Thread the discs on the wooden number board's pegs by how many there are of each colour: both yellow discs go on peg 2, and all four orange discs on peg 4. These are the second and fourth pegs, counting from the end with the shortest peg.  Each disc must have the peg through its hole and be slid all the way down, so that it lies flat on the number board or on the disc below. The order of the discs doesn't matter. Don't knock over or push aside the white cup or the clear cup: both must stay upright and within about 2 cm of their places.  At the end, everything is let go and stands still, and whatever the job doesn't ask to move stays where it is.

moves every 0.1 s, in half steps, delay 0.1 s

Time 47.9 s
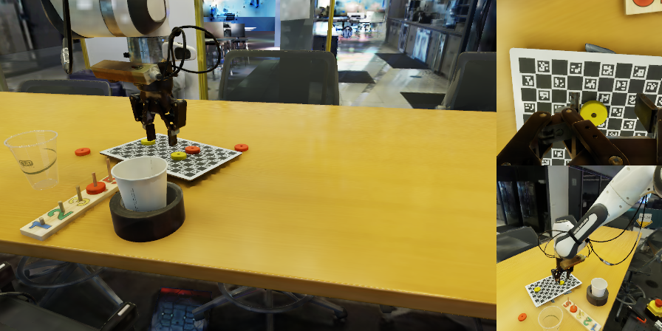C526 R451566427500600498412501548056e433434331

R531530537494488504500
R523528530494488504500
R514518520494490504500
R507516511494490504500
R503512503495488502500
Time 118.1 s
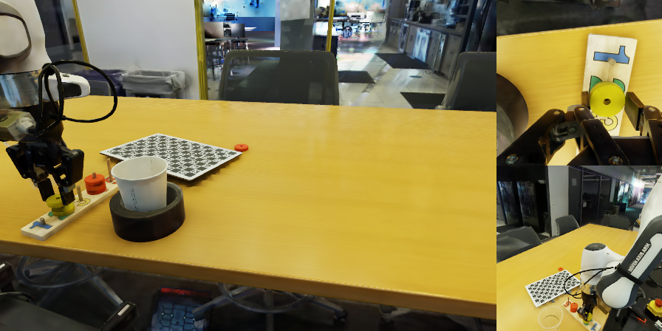C526 R414573377501600499404501529037e412420302

R498508512
R498508512
R498508512
R497506509
R497506508
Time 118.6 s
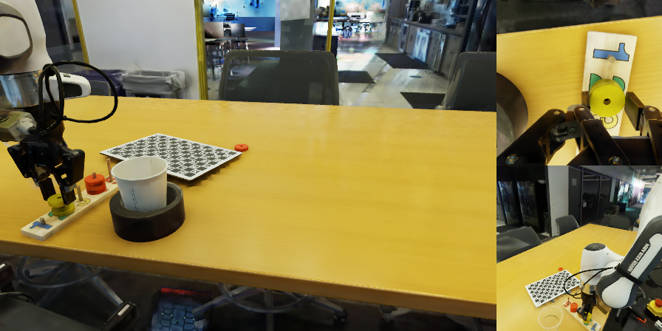C526 R414573378501600500404501529037e412420303

R497506503
R497506501
hold
hold
R500492500
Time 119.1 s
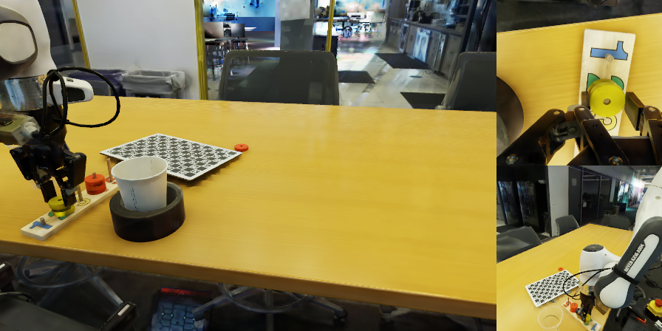C526 R414575378500600499405500530037e414421305

R501492498
R501492498
R503492499
R503494499
R503494497
R501494496
R502496494
R500498494
R501500492
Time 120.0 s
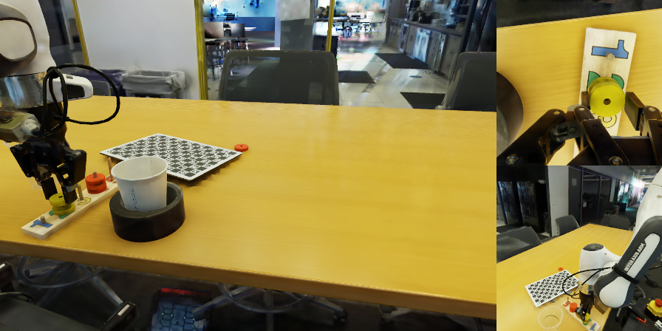C526 R414574380500600501404500530037e413420305

R499502491
R499502491
R500502494
R499500496
hold
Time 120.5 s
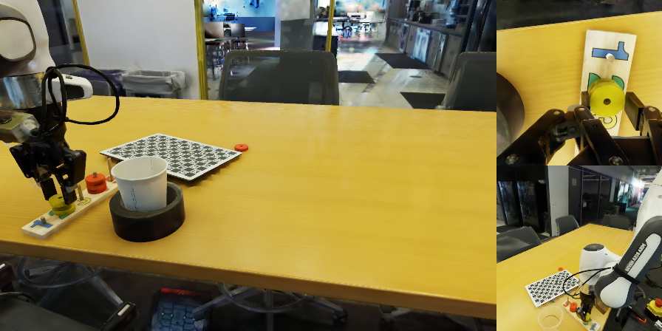C526 R414574379500600500404500530037e413420304

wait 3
R497504501
R499508502
R499510504
R499514504
R498516506
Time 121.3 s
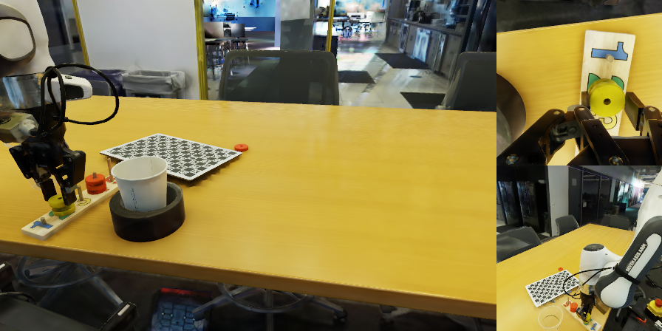C526 R414574378501600500405501530037e413420304

R498518506
R498518506
R497516508
R497516508
R498514510
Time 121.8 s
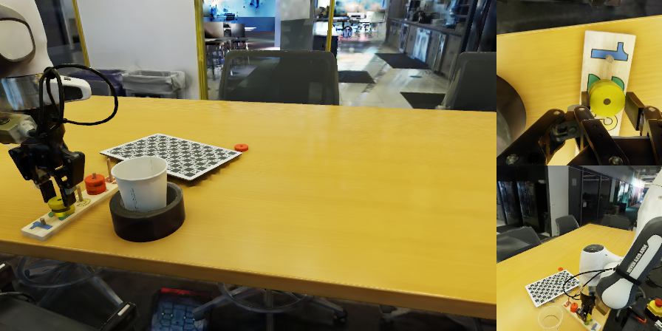C526 R414574378501600499405502530037e413420305

R498514510
R498512510
R500510511
R503506510
R503502510
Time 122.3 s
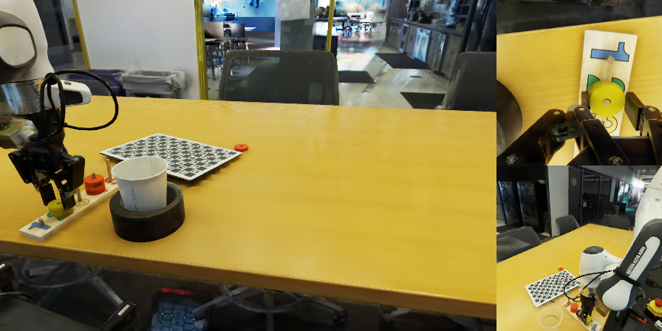C526 R414576378501600499404501529037e414421307

R502500507
R502500505
hold
hold
hold
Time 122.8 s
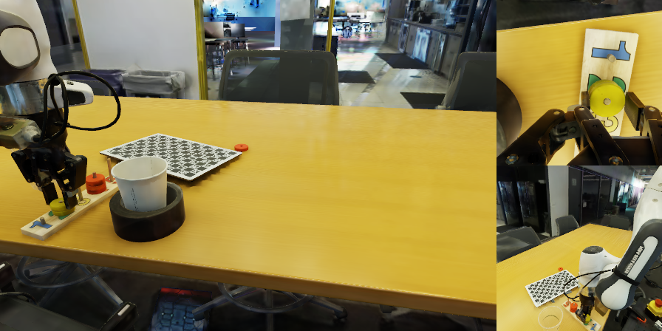C526 R414576379500600500405500530037e415421307

hold
hold
R500498500500500500515
R501498498500500500515
R501490498500500500522
R500482500500500500516
